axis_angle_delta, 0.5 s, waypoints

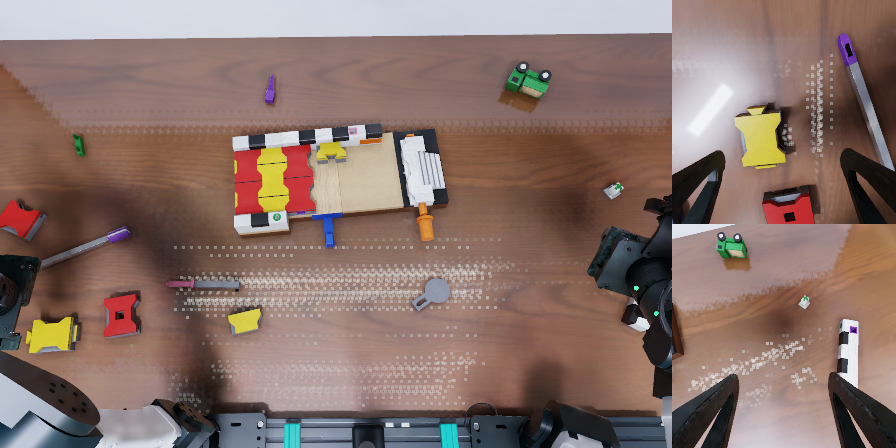R 247 -338 205, 67 -24 -70, -33 -94 1, 63. L 184 527 94, -1 27 -96, 100 -2 -2, 84. Camera 54 30 794, 35 2 -93, 0 -100 -2

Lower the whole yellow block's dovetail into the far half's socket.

right position: 0.0 0.0 0.1; rotation: 0.43 0.26 0.86 0.8; gripper: 6.2
left position: -2.3 -0.4 -0.1; rotation: -0.09 -0.12 0.99 4.5; gripper: 8.4
